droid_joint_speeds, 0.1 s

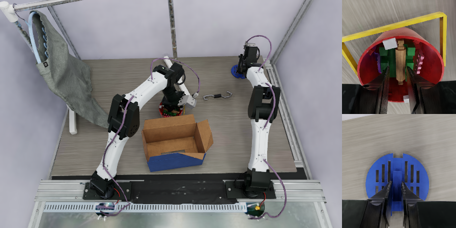R joints -5 151 128 -17 5 4, 662 -378 24, 76 -16 -63, -20 -98 0, 13. L joints -34 134 122 -73 18 74, 375 26 68, -11 -30 -95, -95 32 1, 24. Camera -175 17 950, 51 1 -86, -1 -100 -2

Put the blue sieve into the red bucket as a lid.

[0.00, 0.00, -0.03, 0.05, 0.00, 0.00, 1.00, 0.00, -0.24, 0.05, -0.15, 0.03, 0.00, 0.71]
